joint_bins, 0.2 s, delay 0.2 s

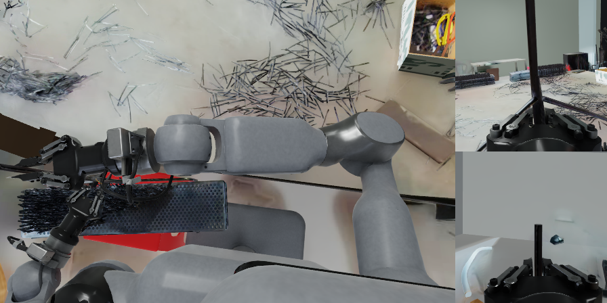R joints 3 90 -47 107 60 -21 -7, 169 414 534, -27 96 -4, 96 27 10, 12. L joints 135 -65 -64 -110 -45 -36 41, 220 382 251, 93 -34 -12, -35 -93 -7, 16. Camera 134 22 1039, 22 7 -97, 13 -99 -4

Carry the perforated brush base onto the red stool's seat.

126 126 118 125 123 139 128 0 114 122 131 140 135 127 136 0
